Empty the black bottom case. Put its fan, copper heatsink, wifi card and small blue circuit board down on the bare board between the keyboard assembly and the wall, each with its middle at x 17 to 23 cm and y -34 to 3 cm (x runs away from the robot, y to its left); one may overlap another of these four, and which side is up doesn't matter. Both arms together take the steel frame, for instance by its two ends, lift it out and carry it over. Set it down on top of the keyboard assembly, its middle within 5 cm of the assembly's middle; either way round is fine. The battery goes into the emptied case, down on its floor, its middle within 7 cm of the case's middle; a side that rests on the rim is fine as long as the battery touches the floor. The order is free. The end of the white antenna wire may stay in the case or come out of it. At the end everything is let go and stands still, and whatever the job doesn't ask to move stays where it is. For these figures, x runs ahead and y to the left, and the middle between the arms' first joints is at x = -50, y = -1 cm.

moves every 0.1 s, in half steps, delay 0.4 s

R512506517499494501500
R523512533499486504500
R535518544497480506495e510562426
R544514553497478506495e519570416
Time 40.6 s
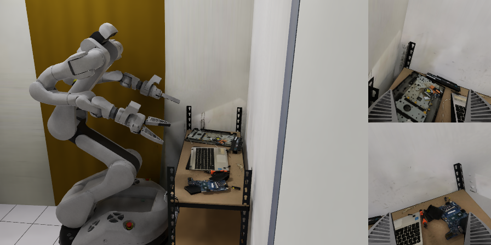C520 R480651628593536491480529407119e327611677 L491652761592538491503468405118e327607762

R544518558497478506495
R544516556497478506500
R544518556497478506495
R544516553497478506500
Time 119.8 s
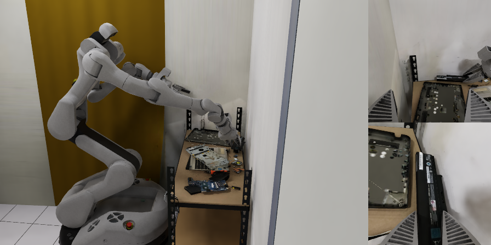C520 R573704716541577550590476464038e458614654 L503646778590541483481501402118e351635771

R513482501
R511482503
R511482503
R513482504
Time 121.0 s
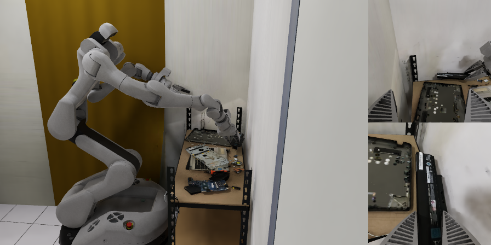C520 R572699715541576550590476463038e459615644 L503646778590541483481501402118e351635771

R497500503
R487500507499504499490
R479502510497508500490
R459508522499510501490
R450508529499514501490
R434510537499518501490
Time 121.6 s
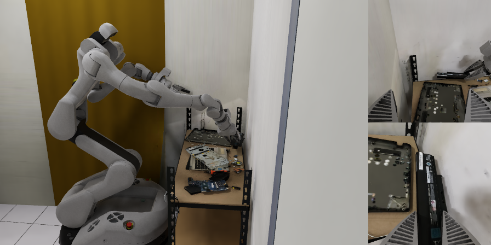C520 R572698716542576549589475463038e459615644 L503646778590541483481501402118e351635771

R427510541499520501490
R422514547497518503490
R420514548496518502490
R443514537499510501490
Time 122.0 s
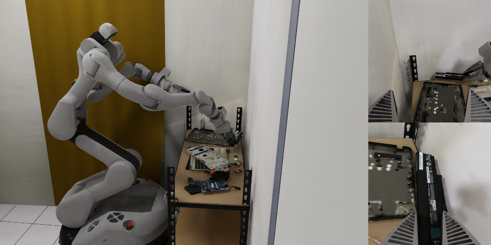C520 R567696720548576544585472455038e456619640 L503646778590541483481501402118e351635771

R440516540500510503490
R439508541499518501490
R442512544500508503490
R437514545500508503490e473520540
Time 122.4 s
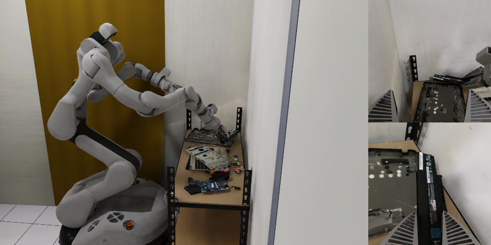C520 R556696727555576534577469444038e450626644 L503646778590541483481501402118e351635771

R439506541497516500490e462522560
R447506541500510503490
R449510542502508504490
R453508535499512501490
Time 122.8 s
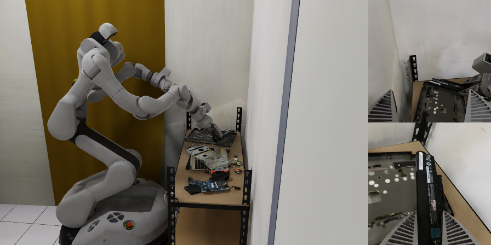C520 R548697732559576528571467437038e444632652 L503646778590541483481501402118e351635771

R448514537499512501490
R464512523499506501490e484502526
R472518518500504503490e497500506
R483518512
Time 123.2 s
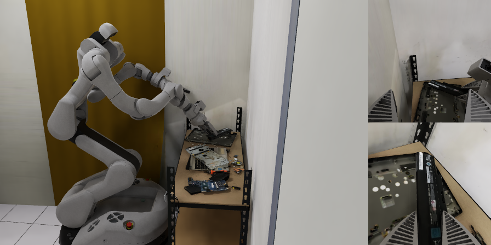C520 R541696738563575521564466431038e438635662 L503646778590541483481501402118e351635771

R487516510
R485514513500500500490
R487516507
R490516504
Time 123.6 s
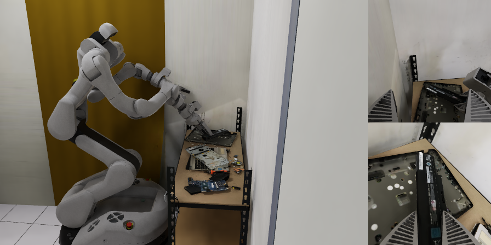C520 R535698742563575517560466428038e433636668 L503646778590541483481501402118e351635771

R494516500
R494518500e508498491
R493516502e510496493
R501508499
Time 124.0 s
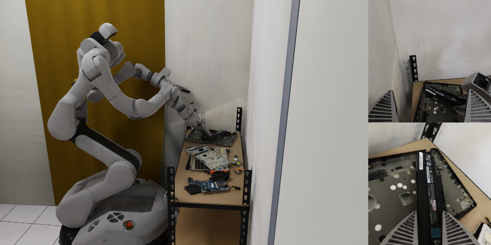C520 R534700744564575517559466427038e433636668 L503646778590541483481501402118e351635771

R500510500
R494510503500500503514
R493506502500500503514
R493502504500498503511
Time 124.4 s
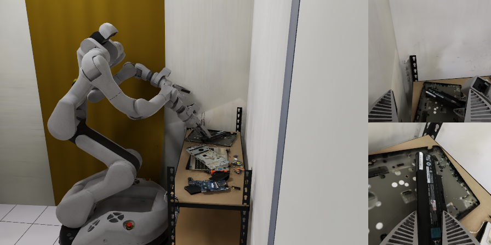C520 R533702744564575516559465427038e433636667 L503646778590541483481501402118e351635771

R492504503
R492506503
R490506504
R492504503
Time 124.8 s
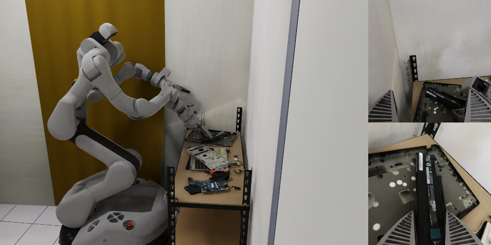C520 R534703743564575516559465427050e433636667 L503646778590541483481501402118e351635771

R496504502
R497502503
hold
hold
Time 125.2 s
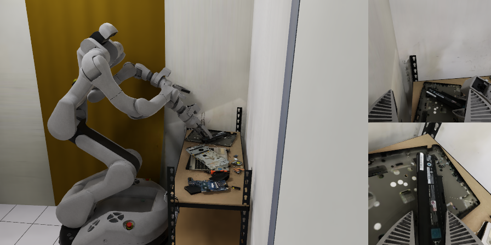C520 R534703743564576516559466427050e434636667 L503646778590541483481501402118e351635771

R500482500
R500464500
R501442487500492497500
R499434475500482497500
R505444463500482497500
R508456463499484499500
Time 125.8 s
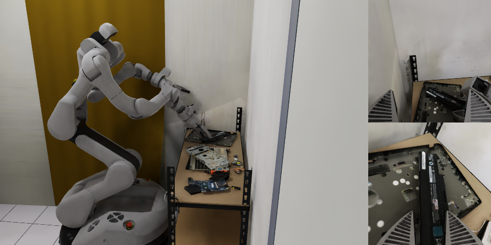C520 R533702744563576516560466428050e434636666 L503646778590541483481501402118e351635771

R507476476500492500500e531484453
R510488487e519488474
R513492493
R506496497
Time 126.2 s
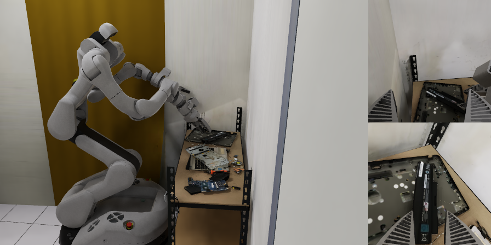C520 R532691740561576524568466435050e438635659 L503646778590541483481501402118e351635771

R504498498
R503498500
hold
hold
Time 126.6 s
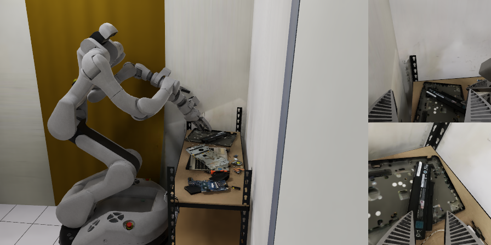C520 R532689738560576525570466437050e442633654 L503646778590541483481501402118e351635771

hold
hold
hold
hold
